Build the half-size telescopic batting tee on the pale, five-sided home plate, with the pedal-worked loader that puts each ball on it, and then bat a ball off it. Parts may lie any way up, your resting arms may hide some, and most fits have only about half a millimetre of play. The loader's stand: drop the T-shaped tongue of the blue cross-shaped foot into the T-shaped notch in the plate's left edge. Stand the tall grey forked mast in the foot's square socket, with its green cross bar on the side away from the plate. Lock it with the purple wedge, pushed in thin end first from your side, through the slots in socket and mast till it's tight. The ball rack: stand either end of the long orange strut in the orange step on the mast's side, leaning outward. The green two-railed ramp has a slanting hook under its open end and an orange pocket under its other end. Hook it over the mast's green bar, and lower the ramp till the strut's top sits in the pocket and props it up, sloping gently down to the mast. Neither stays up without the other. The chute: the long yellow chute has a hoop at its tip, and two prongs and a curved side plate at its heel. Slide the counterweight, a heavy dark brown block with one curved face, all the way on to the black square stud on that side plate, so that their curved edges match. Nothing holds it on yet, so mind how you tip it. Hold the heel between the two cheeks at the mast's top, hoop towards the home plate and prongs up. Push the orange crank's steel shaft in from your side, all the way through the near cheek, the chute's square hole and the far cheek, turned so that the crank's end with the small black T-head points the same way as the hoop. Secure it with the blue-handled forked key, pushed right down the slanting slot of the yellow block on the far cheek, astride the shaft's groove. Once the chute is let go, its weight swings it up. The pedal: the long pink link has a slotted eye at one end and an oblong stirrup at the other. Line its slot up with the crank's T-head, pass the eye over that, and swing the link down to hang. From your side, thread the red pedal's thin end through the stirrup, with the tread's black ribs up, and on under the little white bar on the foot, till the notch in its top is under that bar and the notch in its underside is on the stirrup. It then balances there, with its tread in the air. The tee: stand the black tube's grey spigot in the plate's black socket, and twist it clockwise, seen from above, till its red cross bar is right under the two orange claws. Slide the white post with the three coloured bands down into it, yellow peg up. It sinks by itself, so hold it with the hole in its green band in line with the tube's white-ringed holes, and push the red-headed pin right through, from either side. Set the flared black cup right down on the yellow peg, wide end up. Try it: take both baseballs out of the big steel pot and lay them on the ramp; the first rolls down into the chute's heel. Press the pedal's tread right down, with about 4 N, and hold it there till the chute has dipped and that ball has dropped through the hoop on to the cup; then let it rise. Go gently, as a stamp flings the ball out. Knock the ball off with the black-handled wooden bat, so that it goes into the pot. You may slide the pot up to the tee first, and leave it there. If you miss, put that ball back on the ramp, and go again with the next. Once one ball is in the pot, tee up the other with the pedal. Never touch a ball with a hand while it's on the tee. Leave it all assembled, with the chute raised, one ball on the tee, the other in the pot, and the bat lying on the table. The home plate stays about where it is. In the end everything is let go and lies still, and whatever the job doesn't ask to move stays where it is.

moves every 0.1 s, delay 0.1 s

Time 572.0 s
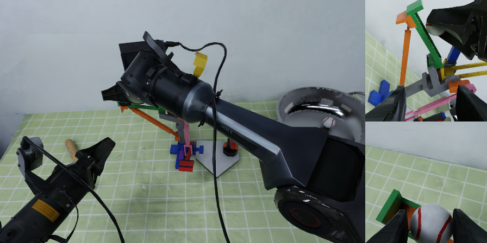C545 R465585360469566568594510533033 L456588323539509592552416486039

R500501500
hold
hold
hold
R500498500
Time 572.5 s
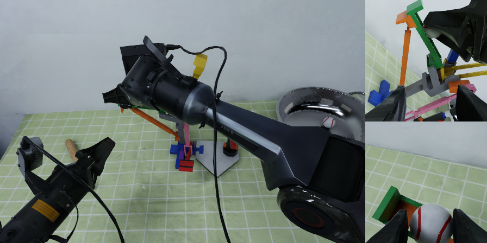C545 R465586360469566568594510533033 L456588323539509592552416486039

hold
hold
hold
hold
R500500500500500500514
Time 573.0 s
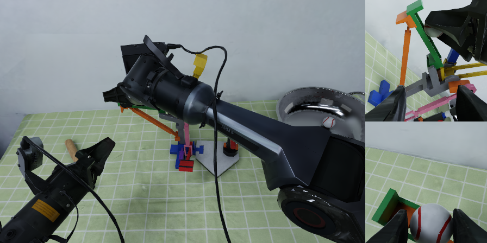C545 R466586360469566569594510532033 L456588323539509592552416486039

R500500500500500500513
R500500500500500500510
hold
hold
hold
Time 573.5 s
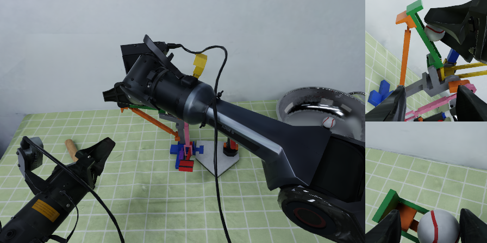C545 R466586360469565569594510532044 L456588323539509592552416486039

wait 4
R501497498
R502494496
R501487490
R500482484
R502481477
R504482472498500499500
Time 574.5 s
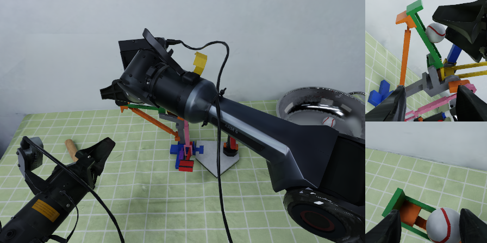C545 R466582357469565569594511533044 L456588323539509592552416486039

R511485469496498497500
R518488467495497495500
R525491467494497494500
R529493466494497494500
R521497475495498496500
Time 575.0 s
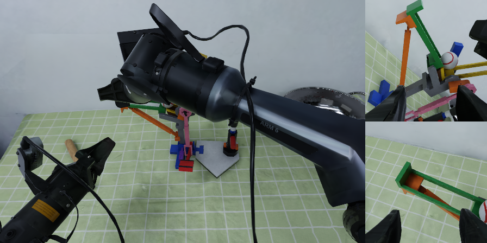C545 R472574345469568566593509535044 L456588323539509592552416486039

R524500478495499496514
R529502478494499495514
R529503479494499495507
R533504482495501495500
R538506484495502494500
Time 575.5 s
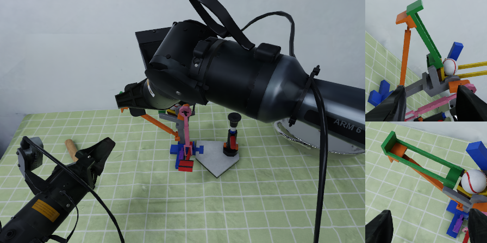C545 R482572336471573562593506536058 L456588323539509592552416486039

R542507486495504494500
R544508489495505494500
R545510492495506494500
R546511493495507494500
R533509495496505496500
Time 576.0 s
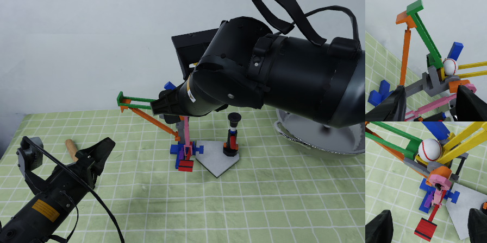C545 R499573332479577560595501531058 L456588323539509592552416486039

R534510497496506496500
R537511499496507495500
R544513500496509495500
R533510500497507496500
R534510502497508496500
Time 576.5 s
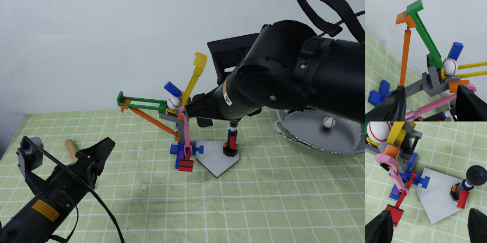C545 R513577331488580559597498523058 L456588323539509592552416486039

R538511504497510495500
R545513505497512495500
R534511503497509496500
R534511505498509496500
R537512508498510496500
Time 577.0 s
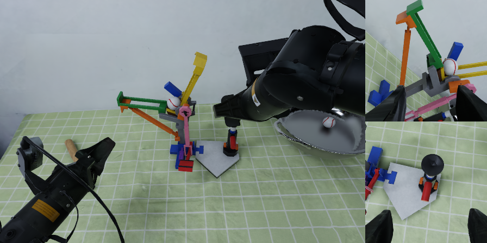C545 R527580333498582558599494512058 L456588323539509592552416486039

R543514510497512496500
R531510508498509497500
R529510509498509498500
R533512512499510498500
R539515515498512498500
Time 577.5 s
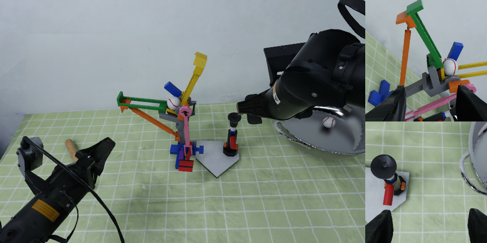C545 R539584336508583555600490500058 L456588323539509592552416486039

R529513511498509498500
R527514513498509498500
R530518516497510498500
R536522519497512499500
R527518514497508499500
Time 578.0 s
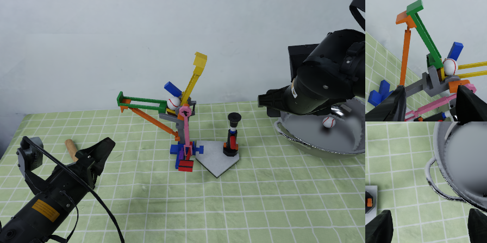C545 R554588342518583553598489484058 L456588323539509592552416486039

R526518515498508499500
R528520517498508500500
R534523520498510500500
R525518515498507500500
R525518516498507501500
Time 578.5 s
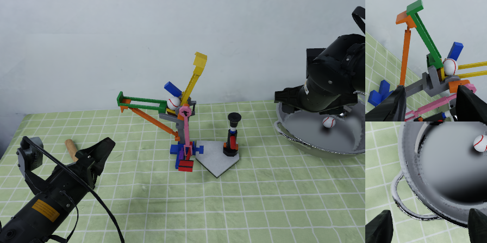C545 R566594349524584549595489472058 L456588323539509592552416486039

R527518519498508501500
R532521522498509502500
R523517516499507502500
R523518516499506503500
R525520517499506503500
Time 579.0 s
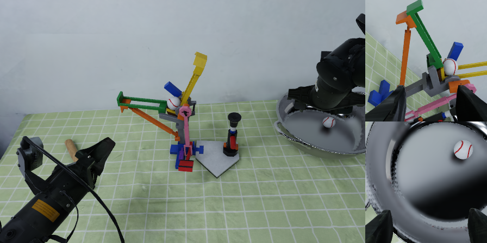C545 R576600355528584546592489463058 L456588323539509592552416486039

R529522519500507504500
R531524519500507504500
R531525519500507504500
R528523518500506504500
R526521516500505504500
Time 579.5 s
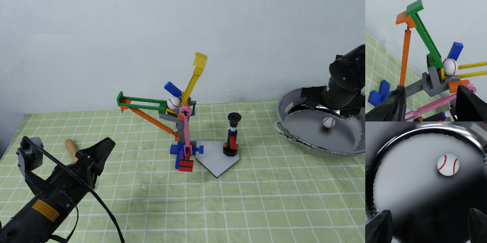C545 R588607362529585544589493454058 L456588323539509592552416486039

R523519515500505504500
R520517513500504503500
R516516511500504503500
R513514509500503502500
R508510506
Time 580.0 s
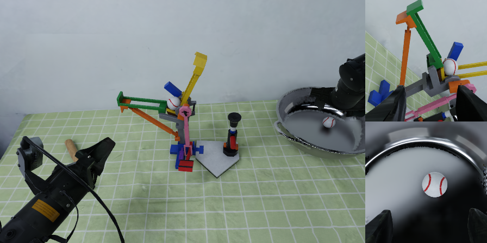C545 R599613367529585543585497448058 L456588323539509592552416486039

R506509505
R506509505499501502500
R507509505499502502500
R508509505499502502500
R507510505
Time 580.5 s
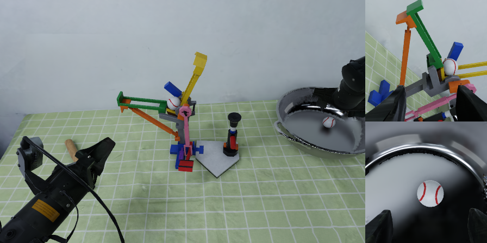C545 R601615369529585543584498446058 L456588323539509592552416486039

R507510505500502502500
R504508503
R502507502
R501506501
R501506501
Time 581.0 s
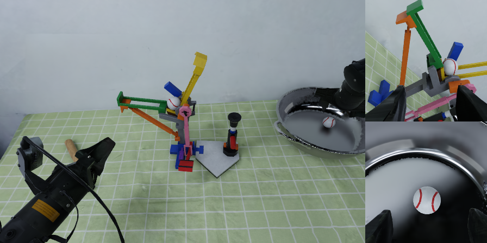C545 R603616370529585543584499445058 L456588323539509592552416486039

R501506501
R501506501
R500504501
R500502500
hold
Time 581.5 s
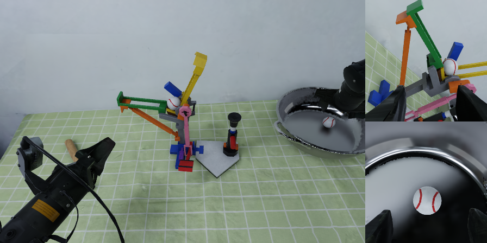C545 R603618370529586543583500445058 L456588323539509592552416486039

hold
hold
R501507502499499500495
R501514503499499500495
R502522505
R502525507
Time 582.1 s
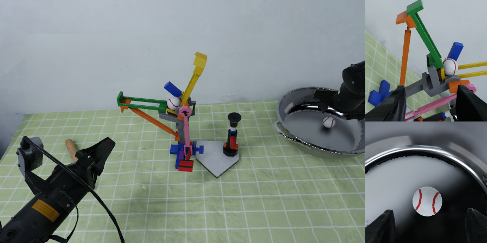C545 R604620371528586542583500445054 L456588323539509592552416486039

R503523506
R503516504
R503512505
R504510505
R504509505
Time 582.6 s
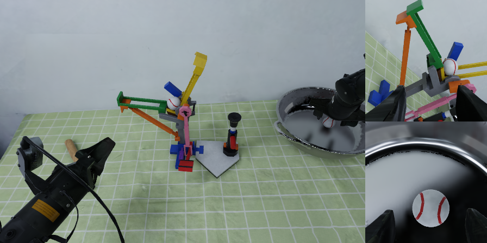C545 R604629373528587541583500445054 L456588323539509592552416486039

R504507505
R504506505
R503504504
R503504504
R503504504
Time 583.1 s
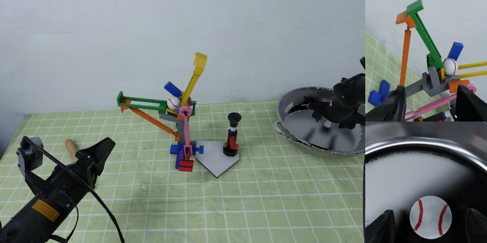C545 R605632374528587541583500445054 L456588323539509592552416486039

R503503504
R502501503
R501499502
R501498501
R501498501
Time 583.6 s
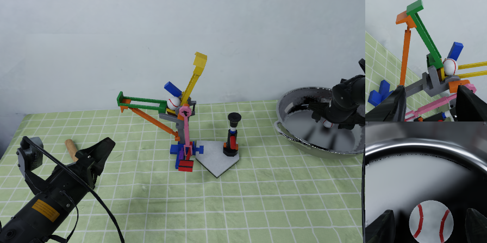C545 R606634375528587541583500445054 L456588323539509592552416486039

R501499501
hold
hold
hold
hold
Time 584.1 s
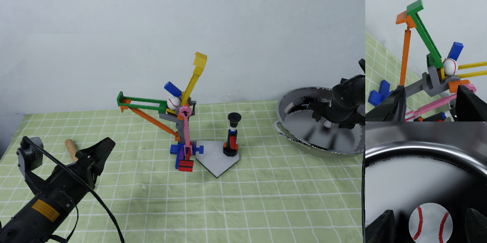C545 R606633375528586542584499445054 L456588323539509592552416486039

R500499500500500500460
R500499500500500500460
R500499500500500500462
R500499500500500500468
R500499500500500500468
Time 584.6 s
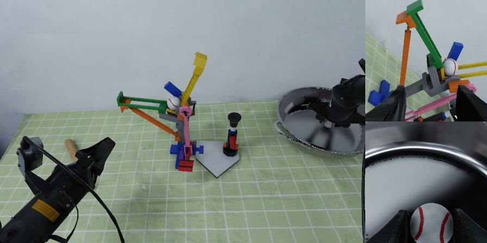C545 R606633375528586542584499445033 L456588323539509592552416486039

R500499500500500500468
R500490500
R501480500
R500461499
R499446498
R487443493501498501490
R473447488501496502490
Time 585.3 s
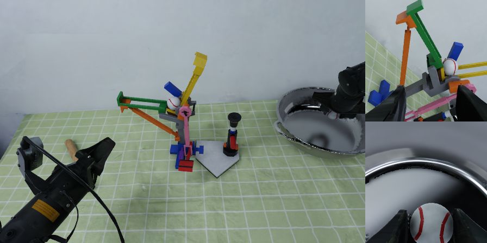C545 R606622375529586542584499445033 L456588323539509592552416486039

R464461484501494502490
R458473483500493502490
R457481482500493503490
R469488486499495502490
R470488485499495502490
